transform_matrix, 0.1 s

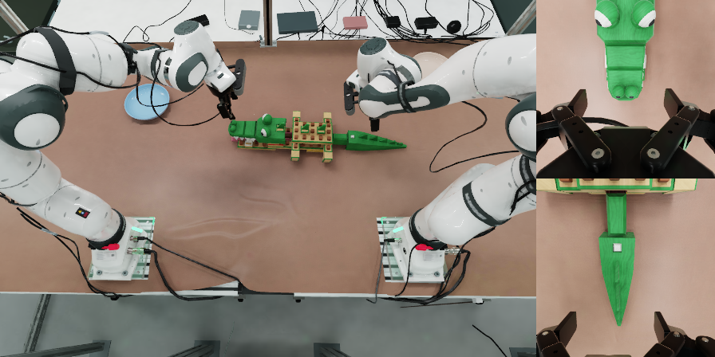R 391 -394 164, -1 -27 -96, 100 -7 1, 88. L 418 118 206, -1 -24 -97, -100 6 -1, 88. Camera -268 -27 1087, 42 2 -91, 0 -100 -2
right matrix: 0.073 0.997 -0.014 0.391 0.960 -0.074 -0.271 -0.394 -0.271 0.007 -0.962 0.164; gripper: 0.088
left matrix: -0.058 -0.998 -0.007 0.418 -0.968 0.058 -0.245 0.118 0.245 -0.007 -0.970 0.206; gripper: 0.088

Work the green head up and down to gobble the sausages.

right matrix: 0.052 0.999 -0.016 0.391 0.964 -0.055 -0.261 -0.382 -0.262 -0.002 -0.965 0.166
left gripper: 0.089
